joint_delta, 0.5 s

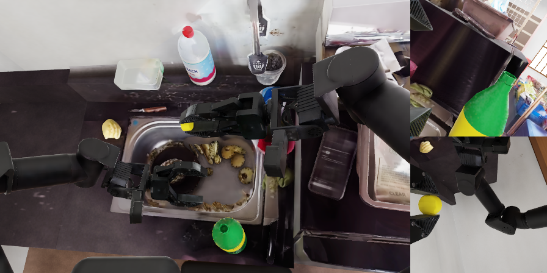R joints 46 -134 -33 -92 -10 -61 -17, 406 -26 500, 0 99 -17, 26 17 95, 29. L joints 84 136 42 -100 -2 -35 20, 327 -28 229, 0 -96 -27, -52 24 -82, 103. Camera 146 -199 1115, 34 20 -92, 7 -98 -19

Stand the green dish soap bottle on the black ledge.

R500500500500500500500480 L670512476530756410399499
